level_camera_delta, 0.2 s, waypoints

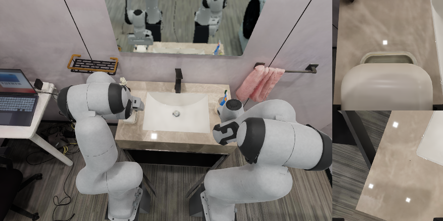R 348 992 478, 17 98 5, -32 1 95, 74. L -245 1058 653, 0 98 18, 100 1 -9, 75. Camera 1136, -1 85 52, 100 1 0

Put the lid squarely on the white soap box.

R500499499500501500499 L501506504500499500495
